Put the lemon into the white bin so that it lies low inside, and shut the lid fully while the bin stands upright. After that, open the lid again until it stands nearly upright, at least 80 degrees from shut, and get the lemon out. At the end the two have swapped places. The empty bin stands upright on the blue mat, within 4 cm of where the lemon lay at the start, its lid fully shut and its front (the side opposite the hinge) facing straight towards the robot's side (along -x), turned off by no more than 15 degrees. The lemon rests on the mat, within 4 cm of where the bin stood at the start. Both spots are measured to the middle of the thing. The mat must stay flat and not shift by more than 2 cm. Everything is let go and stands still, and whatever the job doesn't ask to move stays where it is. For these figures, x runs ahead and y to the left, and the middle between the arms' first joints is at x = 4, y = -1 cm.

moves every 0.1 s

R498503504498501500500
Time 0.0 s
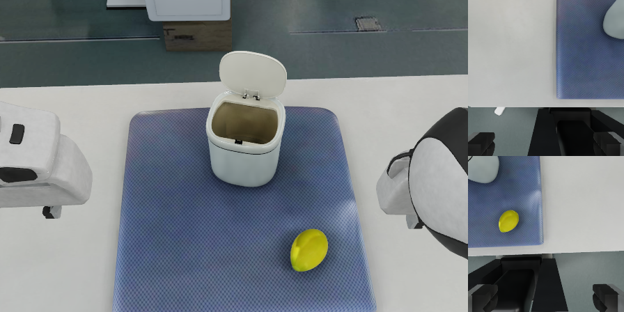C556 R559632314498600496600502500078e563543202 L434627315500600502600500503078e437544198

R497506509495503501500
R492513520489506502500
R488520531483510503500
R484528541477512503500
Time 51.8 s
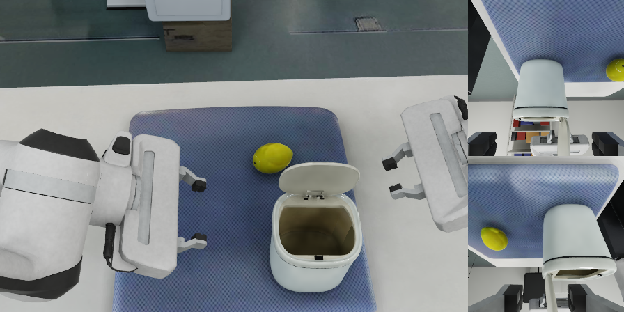C556 R554660349418557495505499400028e574547270 L485660333588548503497499600076e436542260

R473464542501501457494 L471467487499500515500
R462474535501502467494 L482481490499500510500
R454483529501502476494 L491491492498500505500
R453494514501501486494 L496498495497500503500
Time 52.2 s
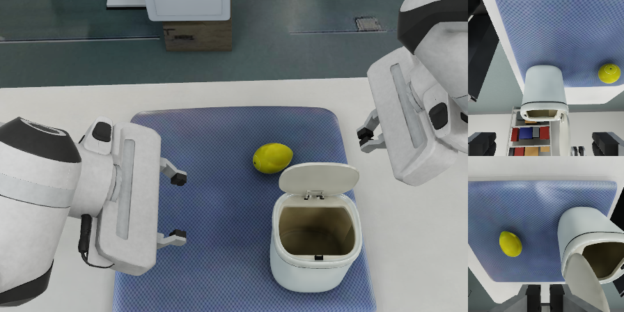C556 R541650357441581497504499400013e564542260 L480653331583556504497497600076e441538246

R456501501501501492495 L498501497497501502500
R468504483500501496494 L499501498497501501500
R479503468500501498496
R490502457
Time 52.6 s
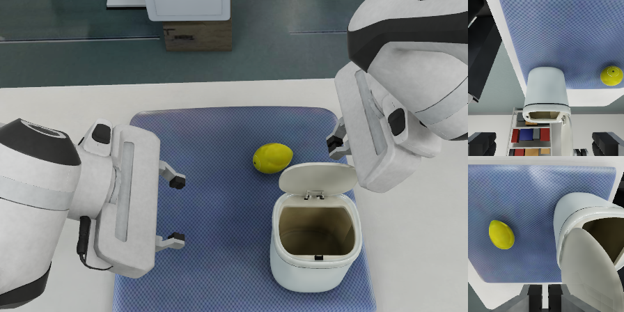C556 R532651352445583495505498400002e560540256 L479653330582557503497499600076e441538246

R495501451502503499495
R497507449503502499500
R497514449504501499500 L500499502
R497522454504500499500 L501498502
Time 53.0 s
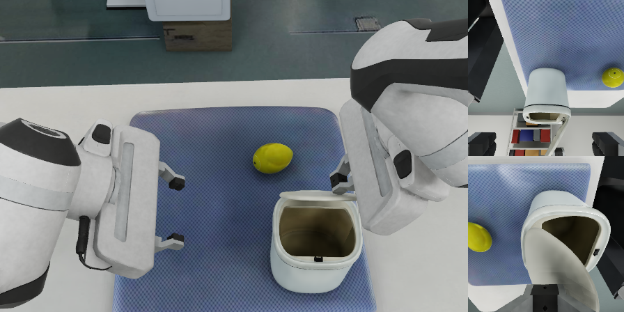C556 R532653338445583496503497400000e558538246 L479654330581558502497500600076e441538246

R498528460504499499507 L501498502
R498528472504499499500 L501499501
R498527482503499499500
R497522491503499499500
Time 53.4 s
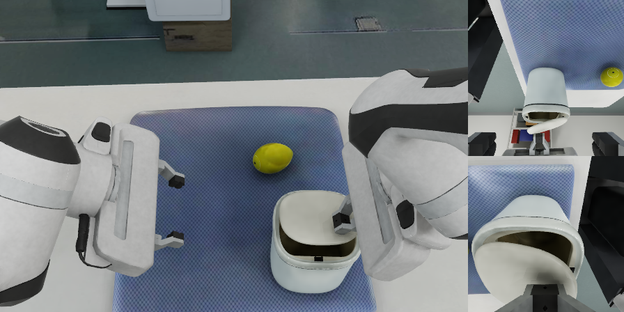C556 R533661327445584496502497400000e558538243 L479653330582558503497500600076e441538246

R496518497503499499500
R496516502503499500500
R495515504503499500500
R496513506
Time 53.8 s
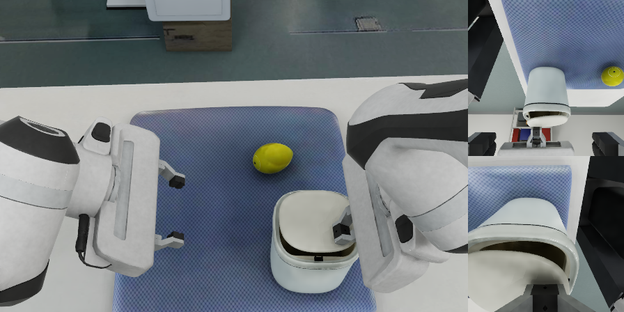C556 R533664326445584497502498400000e558538244 L479653330582557502497500600076e441538246

R495511506
R495509506
R495507506
R495506507
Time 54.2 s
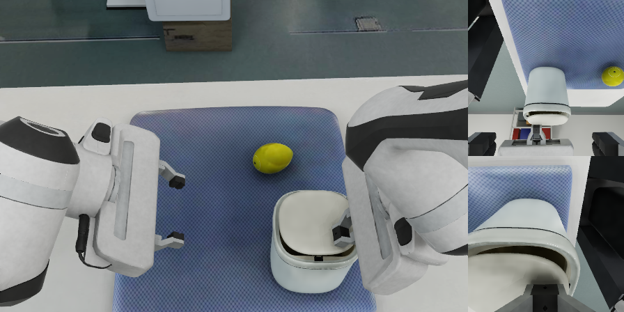C556 R533665325445584497502498400000e558538245 L479653330582557502497500600076e441538246

R495506507
R495505507
R495505506
R497503505
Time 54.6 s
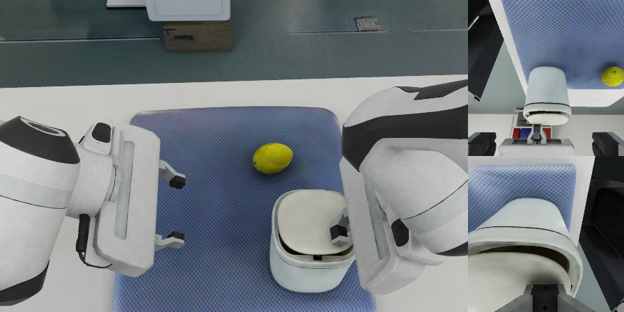C556 R532666326446584499503500400000e558538246 L479653330582557502497500600076e441538246

R498504504
R499504503
R500503502
R500503501
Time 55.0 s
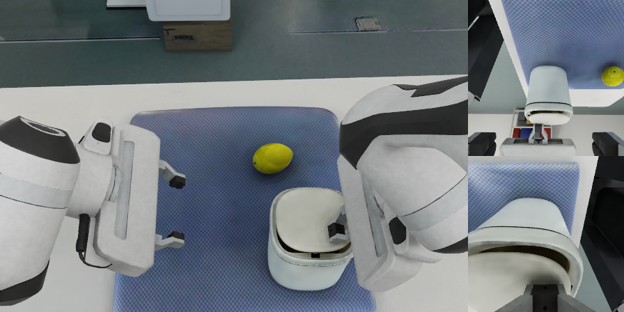C556 R532666327445584499503501400000e558538246 L479653330582557502497500600076e441538246

R500503500
R501503500
R501503500
R501497500
R501491500
R508477501499500500514
R516463501499500500509
R535451503499500500535
R553442504498501500526
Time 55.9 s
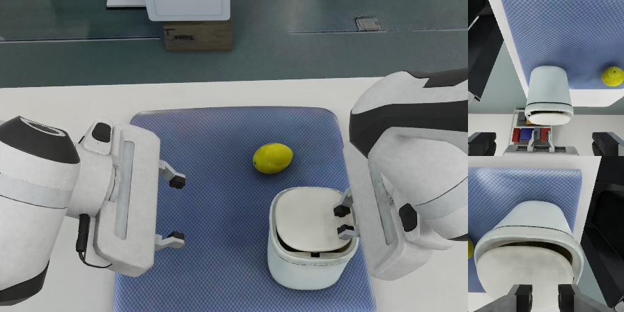C556 R536660330446584499505502400030e558538243 L479653330582557502497500600076e441538246

R565441504498502500540
R570444503497502501531
R557455500497502501529
R543465498496502500510
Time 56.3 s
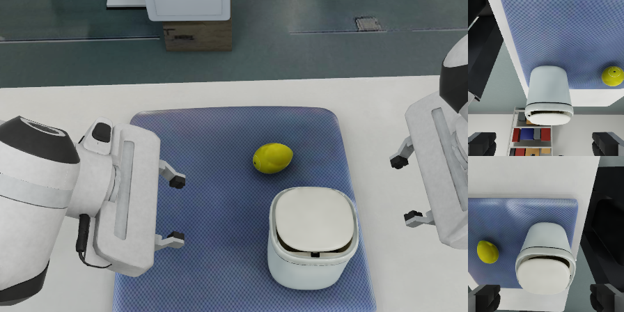C556 R554646334445584501504504400075e560537236 L479653330582557502497500600076e441538246

R524477495496501500500
R511485492495500500500
R505489490495500500500
R504491490495501500500
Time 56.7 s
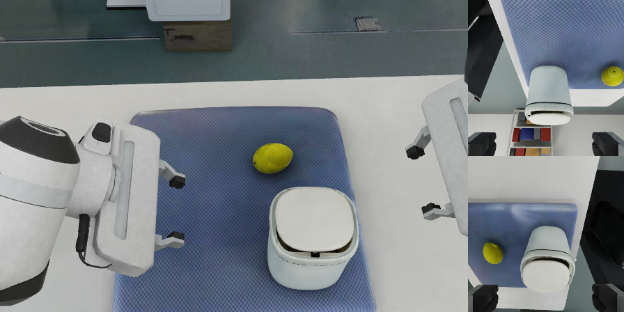C556 R557644335445583501504504400077e560537236 L479653330582557502497500600076e441538246

R505491490496501500500
R505491491496501499500
R505491492497501499500
R503492494
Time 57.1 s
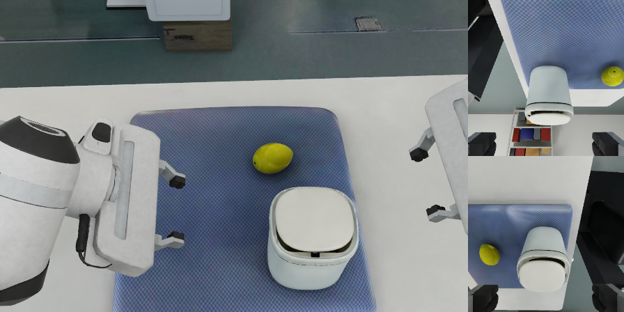C556 R558643333445584498504500400077e560537235 L479653330582557502497500600076e441538246

R502495496
R500498498
hold
R499503499
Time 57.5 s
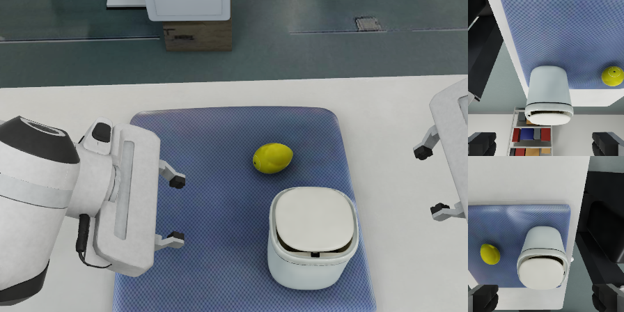C556 R559641333446584498503500400077e560537233 L479653330582557502497500600076e441538246

R499503499
R499503499
R500503499
R500502500
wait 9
R495503509500499500500
R490506516500497499500
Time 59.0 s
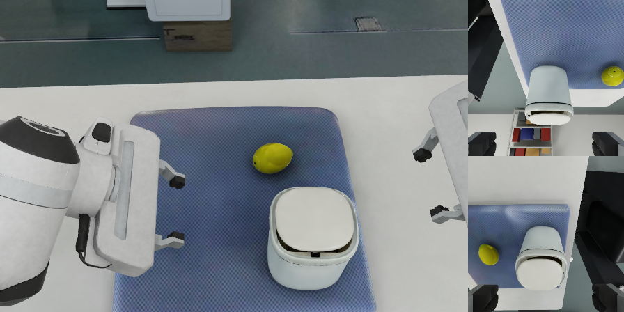C556 R558642332446584498503500400077e560537235 L479653330582557502497500600076e441538246

R477511535501494498500
R466515553501491496500
R457519568501489496500
R452523577500488496500
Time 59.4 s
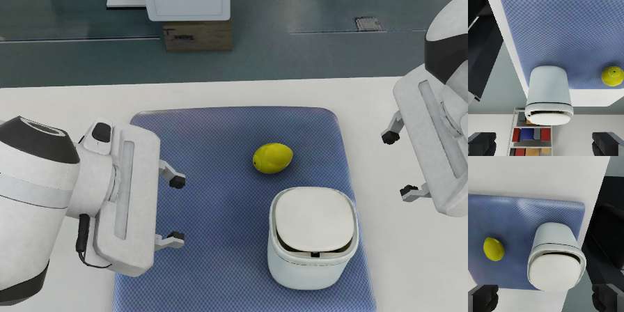C556 R549645343450586496513502401077e561538245 L479653330582557502497500600076e441538246

R452525582499488495500
R452527584498488495500
R453527585498489495500
R453527585499490496500
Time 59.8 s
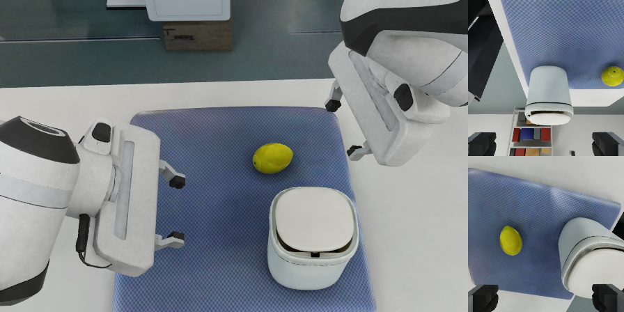C556 R534651363456589489527501404077e561544266 L479653330582557502497500600076e441538246

R458535577499491497500
R463543568499493497500
R474558548499496498500
R482570533
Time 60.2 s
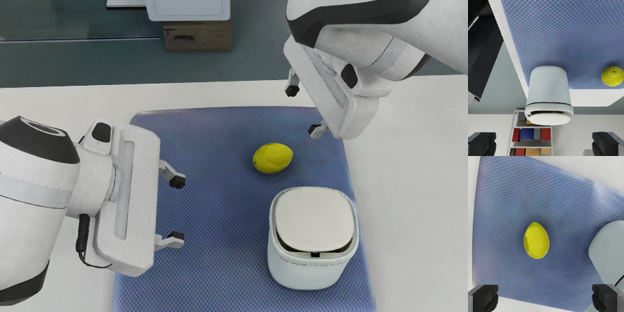C556 R523663379460591486535501406077e560555284 L479653330582557502497500600076e441538246

R490563520
R494552513
R497529510
R498511510
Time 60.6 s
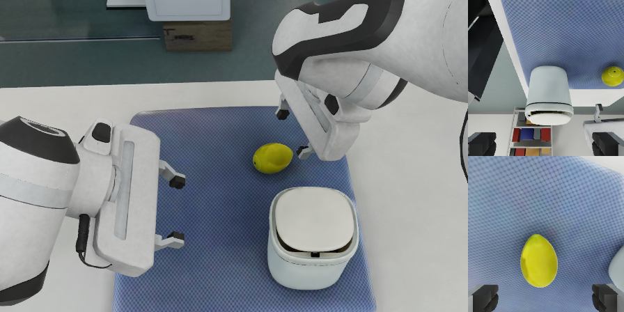C556 R521679380460590484534498406077e560563293 L479653330582557502497500600076e441538246

R498500509
R498496509
R499497507
R499498505
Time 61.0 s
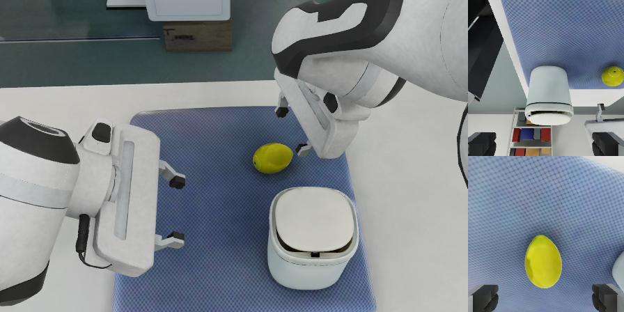C556 R521679382460591485534499406077e560564294 L479653330582557502497500600076e441538246

R499499504
R499501502
hold
R500502501
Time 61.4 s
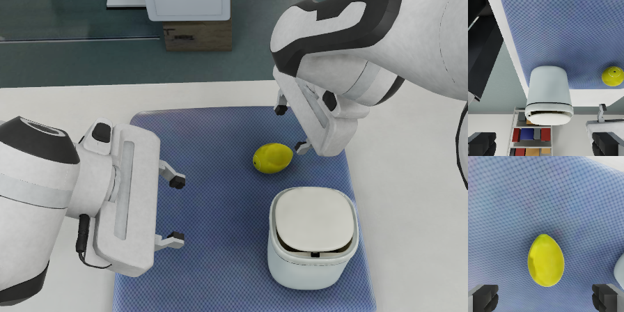C556 R521678382460591486534500406077e559564294 L479653330582557502497500600076e441538246

hold
hold
hold
hold
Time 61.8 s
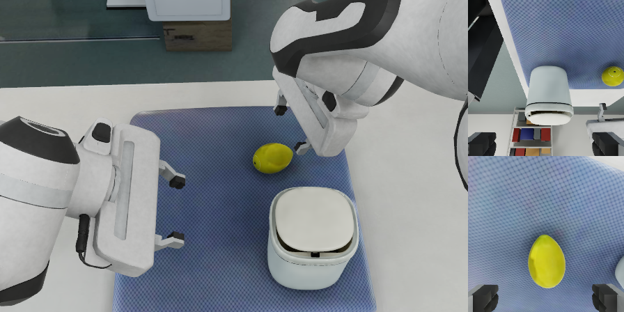C556 R521679383460591485534500406077e559565294 L479653330582557502497500600076e441538246

hold
R499504499
R498509498
R494519497
R491528496
R489533497
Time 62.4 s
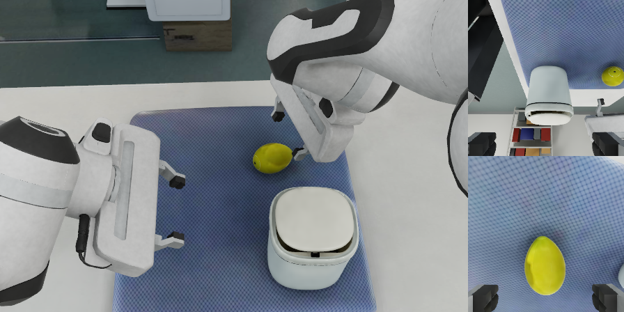C556 R520683382460591484535499406077e559566296 L479653330582557502497500600076e441538246

R487535497
R487533497
R488529498
R490522500
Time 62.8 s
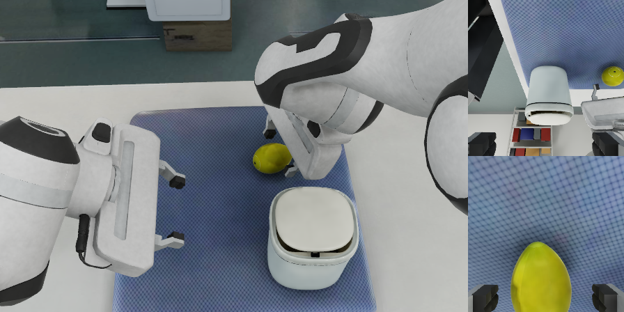C556 R516694380461591484536498407077e557571299 L479653330582557502497500600076e441538246

R492516502
R494508503
R496503503
R497500503501501501495
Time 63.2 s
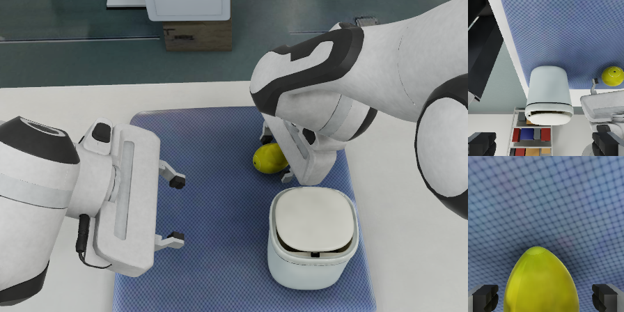C556 R515697380462591484536498407076e557573301 L479653330582557502497500600076e441538246

R497499502501501501495
R497499502501501501494
R498499501501501501494
R498500501501501501494
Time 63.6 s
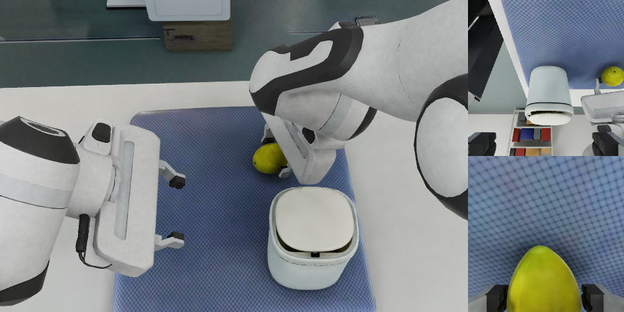C556 R515697380461591484536499407060e557573301 L479653330582557502497500600076e441538246

R498500501501501501494
R498500500500501501494
R499500499500501501494
R499500499500501501494
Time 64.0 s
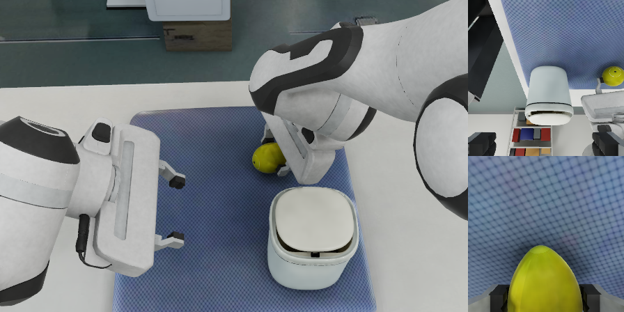C556 R515697381461591485535500406054e556573301 L479653330582557502497500600076e441538246

R500500499500500501495
R500500499500500500494
R500500499500500500507
hold
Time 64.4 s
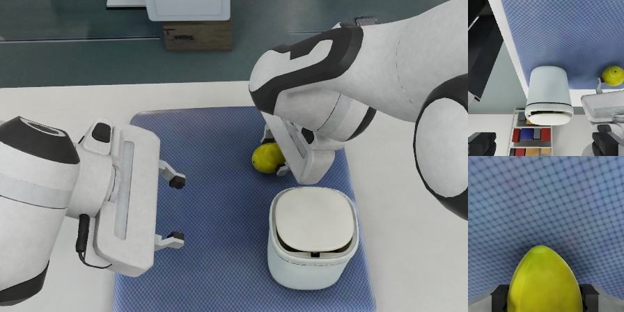C556 R515697381460591485535500406053e556573301 L479653330582557502497500600076e441538246

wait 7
R501495499
R501491499
R495484501
R489478502
R476479505
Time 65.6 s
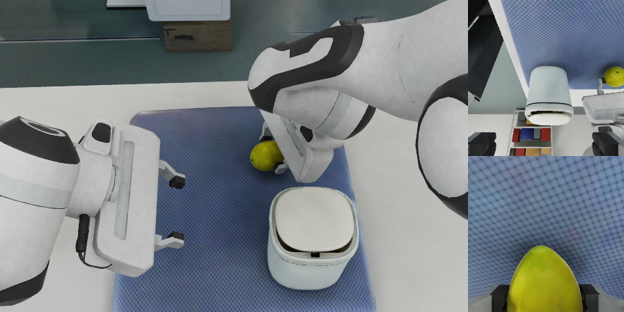C556 R513695381460590486535501406053e556573301 L479653330582557502497500600076e441538246

R466482508
R464492508
R467500508
R478509507497501499500
